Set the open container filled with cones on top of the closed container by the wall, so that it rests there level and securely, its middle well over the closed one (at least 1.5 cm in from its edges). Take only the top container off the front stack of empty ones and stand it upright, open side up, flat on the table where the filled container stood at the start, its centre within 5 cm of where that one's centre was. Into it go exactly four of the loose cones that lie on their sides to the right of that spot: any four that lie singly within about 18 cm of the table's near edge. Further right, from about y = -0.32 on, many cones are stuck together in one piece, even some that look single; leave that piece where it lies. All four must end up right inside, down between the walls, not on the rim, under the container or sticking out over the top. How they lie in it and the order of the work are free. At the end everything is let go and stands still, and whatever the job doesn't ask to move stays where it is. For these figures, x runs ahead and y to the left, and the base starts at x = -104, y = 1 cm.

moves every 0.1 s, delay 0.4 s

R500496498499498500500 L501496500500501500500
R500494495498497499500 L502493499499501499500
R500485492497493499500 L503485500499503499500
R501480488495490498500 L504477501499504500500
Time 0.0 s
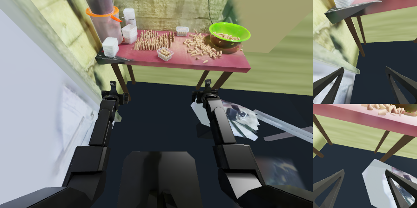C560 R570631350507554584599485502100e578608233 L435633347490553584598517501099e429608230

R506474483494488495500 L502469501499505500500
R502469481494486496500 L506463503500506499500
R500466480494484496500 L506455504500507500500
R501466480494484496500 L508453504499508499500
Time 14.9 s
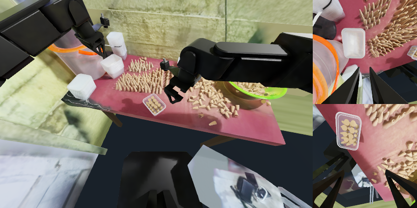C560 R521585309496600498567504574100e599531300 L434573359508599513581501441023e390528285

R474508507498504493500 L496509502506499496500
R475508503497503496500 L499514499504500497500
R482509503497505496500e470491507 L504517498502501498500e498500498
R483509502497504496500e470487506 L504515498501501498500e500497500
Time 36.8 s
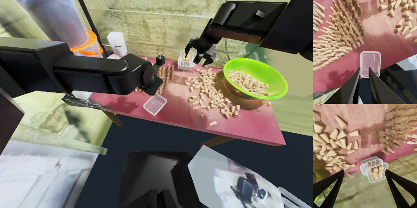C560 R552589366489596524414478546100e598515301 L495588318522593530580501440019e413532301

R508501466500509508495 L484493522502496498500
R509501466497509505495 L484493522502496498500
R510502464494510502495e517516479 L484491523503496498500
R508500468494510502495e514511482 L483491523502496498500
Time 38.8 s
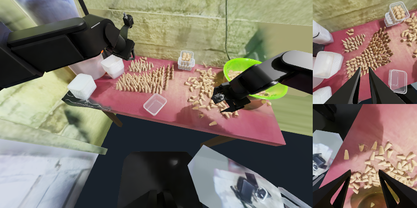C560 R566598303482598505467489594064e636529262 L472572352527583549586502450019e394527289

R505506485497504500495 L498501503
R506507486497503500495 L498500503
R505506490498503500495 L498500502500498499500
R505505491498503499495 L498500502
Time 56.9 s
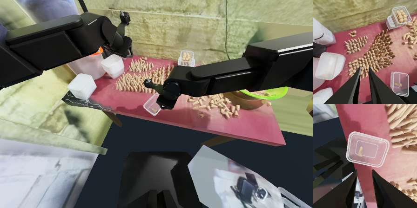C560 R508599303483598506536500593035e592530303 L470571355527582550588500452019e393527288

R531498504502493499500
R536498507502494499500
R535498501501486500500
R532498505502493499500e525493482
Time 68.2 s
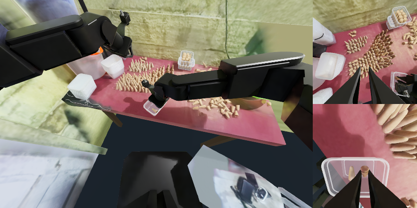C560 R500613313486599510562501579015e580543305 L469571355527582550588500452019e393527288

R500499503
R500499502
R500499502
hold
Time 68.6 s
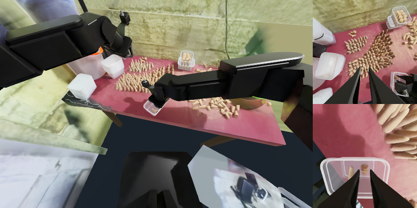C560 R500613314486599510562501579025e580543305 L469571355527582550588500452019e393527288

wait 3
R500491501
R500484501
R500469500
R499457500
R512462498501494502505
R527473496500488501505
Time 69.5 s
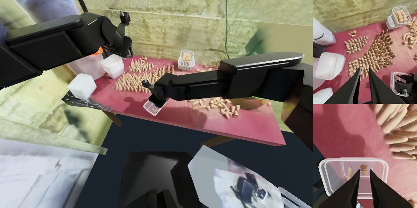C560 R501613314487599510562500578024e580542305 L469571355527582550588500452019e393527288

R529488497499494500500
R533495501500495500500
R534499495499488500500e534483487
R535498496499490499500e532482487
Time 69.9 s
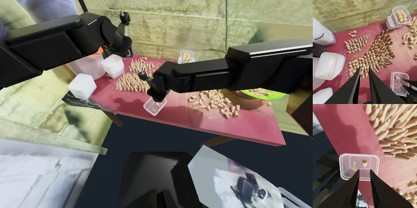C560 R502600313485598510552500585027e584535306 L469571355527582550588500452019e393527288

R542499500500493498500
R538499496500488500500
R537500496499491499500
R539499500500492499500
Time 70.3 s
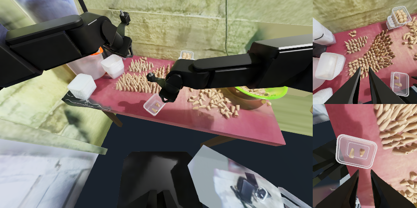C560 R514599313484598508542499591028e595530301 L469571355527582550588500452019e393527288

R538499498501488500500
R538499501501492499500
R540499502500493499500
R539500501501489499500
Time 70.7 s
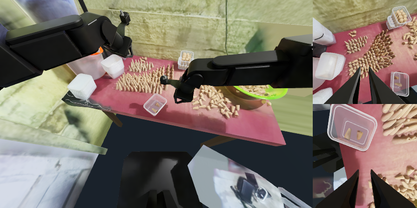C560 R525599310482598503523501597028e607525295 L470571355527582550588500452019e393527288

R538500503501493498500e524495478
R536500502500494499500e522497479
R529499501500493501500
R530501501500495500500
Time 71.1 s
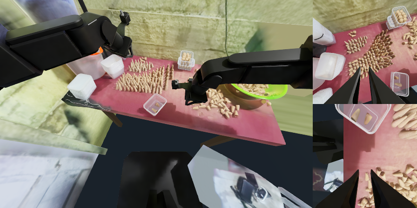C560 R537600308481598500504500600028e615521289 L469571355527582550588500452019e393527288

R523500503501497499500
R518502502501498499500
R515504501
R517505500500500499500
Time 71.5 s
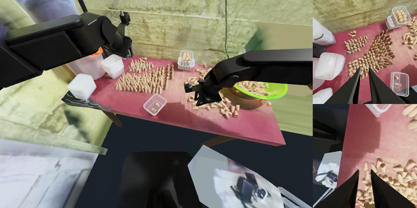C560 R548600307482598498491501600028e621520284 L469571355527582550588500452019e393527288

R516505500
R512504499499501500500
R509506499
R508508499
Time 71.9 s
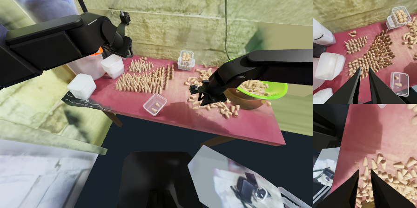C560 R552601308482598498486499599028e623519281 L469571355527582550588500452019e393527288

R507510498
R506507497
R505504497
R505501498
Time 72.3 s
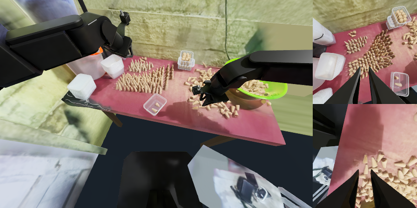C560 R553603309482598498485499599028e623519281 L469571355527582550588500452019e393527288

R505501499
R505501499
R505501499
R504501499
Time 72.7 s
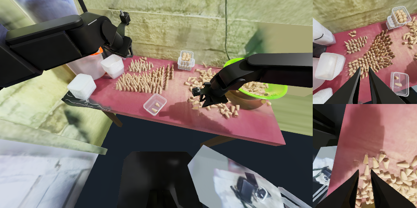C560 R554604308482598498486500599028e624520281 L469571355527582550588500452019e393527288

R502501499
hold
hold
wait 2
R498502500
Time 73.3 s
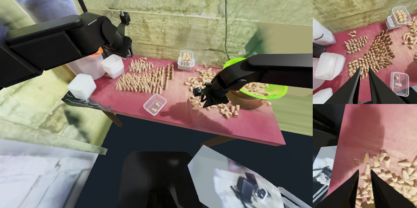C560 R555605308482598498487500599028e624521280 L469571355527582550588500452019e393527288

R496504500
R494505500
R492505500
R492504500
R490505500
R488506500
R488506500
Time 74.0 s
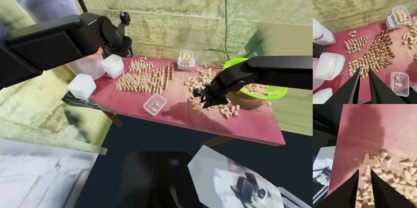C560 R555606308483598498489500599028e624521280 L469571355527582550588500452019e393527288

R489506499
R489506500
R489505499
R490505500
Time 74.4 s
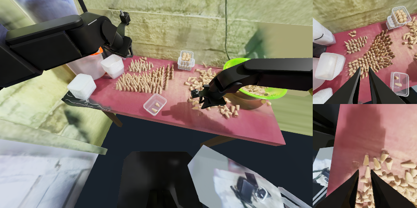C560 R554609308483598498489500599028e623523281 L469571355527582550588500452019e393527288

R492506500
R493508500
R493508499
R493507500
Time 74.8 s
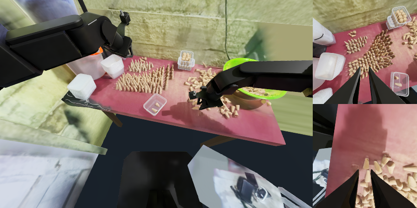C560 R552611308483598498489500599028e622525282 L469571355527582550588500452019e393527288

R493507500
R493506500
R493503499
R492500500
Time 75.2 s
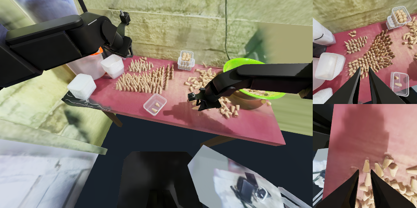C560 R553614308483598498489500599028e621526283 L469571355527582550588500452019e393527288

R492499501500498500495
R492499501500498500495
R494499500500498500492
R498499500500499500492
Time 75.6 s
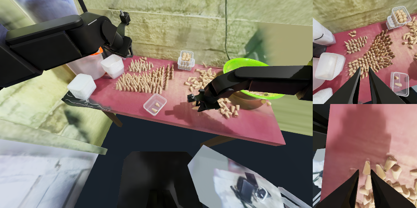C560 R553615308483599498489500599028e621527283 L469571355527582550588500452019e393527288

R499499500500500500492
R499499501500500500493
R499499500500499500494
R499499500500500500495
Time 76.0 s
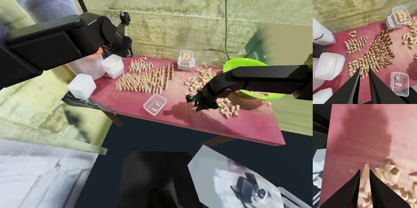C560 R551616308483598497487500599017e620527284 L469571355527582550588500452019e393527288

R499499500500500500506
hold
hold
hold
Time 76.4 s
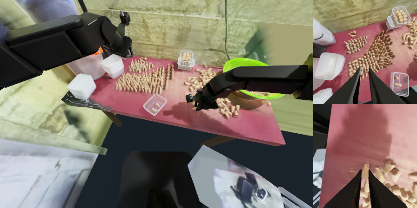C560 R551616308483598497487500599016e620527284 L469571355527582550588500452019e393527288

hold
R500492500
R500484500
R498470501
R496460499
R482466499502506502500
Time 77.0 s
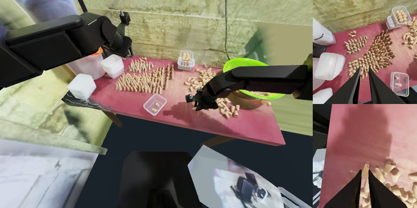C560 R551615308484599498487500599016e619526285 L469571355527582550588500452019e393527288

R472476499502513502500
R478489494499508501500
R471494492499505502500
R466497495499511501500e485518512
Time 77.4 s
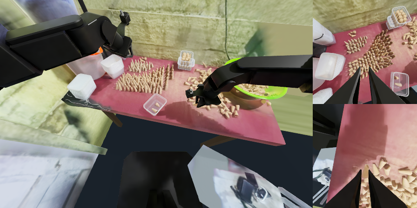C560 R548605309484599498489500599016e619522285 L469571355527582550588500452019e393527288

R464498492499509502500e484520512
R461498489499508503500
R464497493499512502500
R464496492499509502500
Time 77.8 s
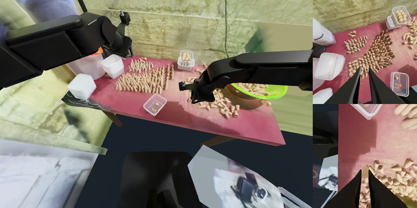C560 R539601310486599504509498600016e615523289 L469571355527582550588500452019e393527288

R464498491499509502500
R463498492499511502500
R466498492498509502500
R464498491498509502500
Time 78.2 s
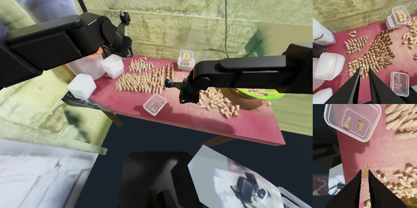C560 R525600309485599506525498597016e607530295 L469571355527582550588500452019e393527288

R465498494499512501500e463506516
R465498493499509502500e463502515
R466499494499509500500
R469498499500513500500
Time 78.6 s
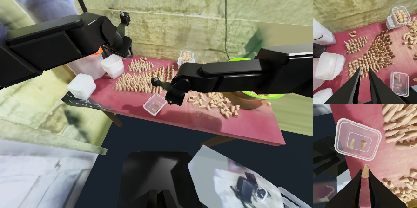C560 R513600309485599508539498592016e596534300 L469571355527582550588500452019e393527288

R473499499500509501500
R481509497499505501500
R490517501499506500500e483504503
R494515502500504500500e487500503
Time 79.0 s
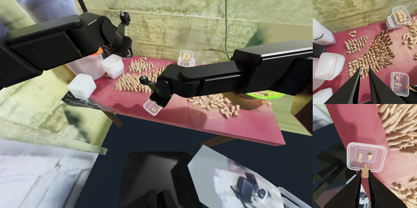C560 R499599307486598511557499582016e581537306 L469571355527582550588500452019e393527288

R499513499
R501510504
R503513503
R502513500
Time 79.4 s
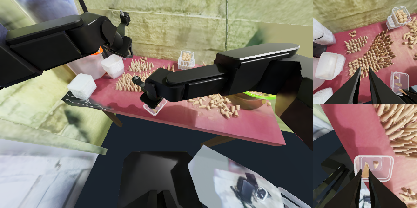C560 R492603306486598511561500580016e573539308 L469571355527582550588500452019e393527288

R502512499
R501508500
R501508501
R501509500
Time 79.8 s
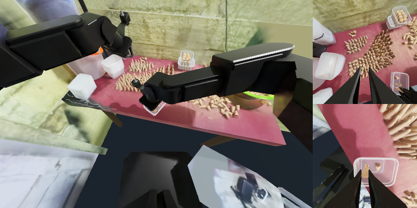C560 R492606307486598511561500579016e571540308 L469571355527582550588500452019e393527288

R501510500
R501507500
R501504501
R501502500500500500514
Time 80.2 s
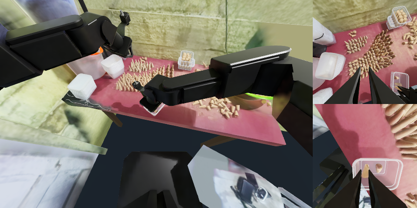C560 R492609307486598511561500579016e571541308 L469571355527582550588500452019e393527288

R501502500500500500509
R501502500500501500505
hold
hold
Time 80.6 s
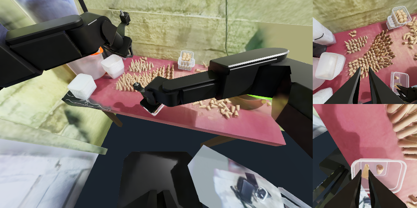C560 R492610307486598511561500579017e571542307 L469571355527582550588500452019e393527288

hold
hold
hold
hold
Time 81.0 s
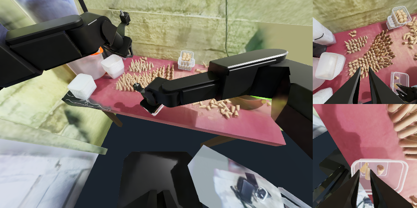C560 R492610306486598511562500579024e571543307 L469571355527582550588500452019e393527288

hold
R501492500
R501484500
R503470500500499500511
R505456501501498501511
R518466502501496502507
R533484502500494501500
R545497502498496499500
R542498501499496500500
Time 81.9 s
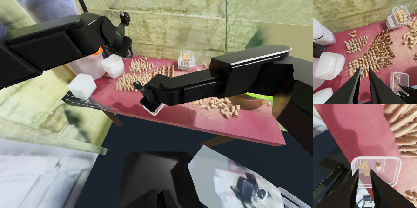C560 R493603307487599511561499579033e574539307 L469571355527582550588500452019e393527288

R539495500500495500500
R541496500500495500500e540482484
R541496501500495500500
R542497501499496499500
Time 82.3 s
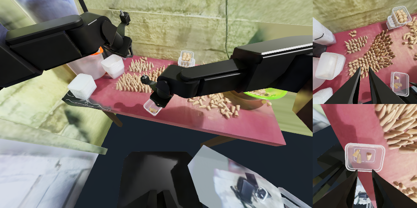C560 R506600308485598510555499584034e587533305 L469571355527582550588500452019e393527288

R540497501499496500500
R540497501500496500500
R542496502501497499500
R541497502500496499500e535492472
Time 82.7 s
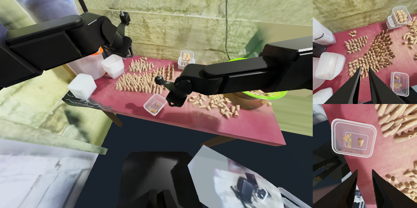C560 R521600308485598509548500588034e601528298 L469571355527582550588500452019e393527288

R540497503500496500500e533493471
R540497506501498501500
R542498507501498500500
R542498506501497499500
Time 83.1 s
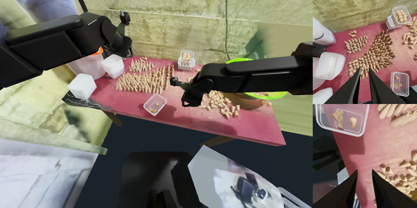C560 R535600307485599506539501592034e614524289 L469571355527582550588500452019e393527288

R540497507502497499500
R536497507501499499500
R527497506501500499500
R521500506501500500500
